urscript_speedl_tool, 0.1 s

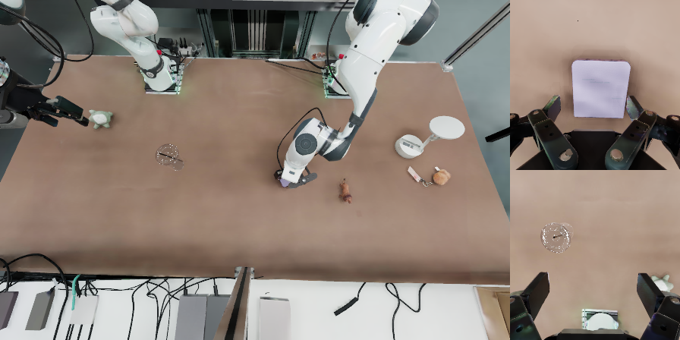R -519 491 304, 4 100 4, -100 4 0, 85. L 162 905 285, 0 100 2, -92 1 -40, 85. Camera 933, 1 95 32, 100 -1 0

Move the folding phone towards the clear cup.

speedl(in_tool([0.000, 0.000, 0.000, 0.00, 0.00, 0.00]), a=5) # right
rq_move(0) # right
speedl(in_tool([-0.001, 0.000, 0.021, 0.00, 0.00, 0.00]), a=5) # left
rq_move(0) # left
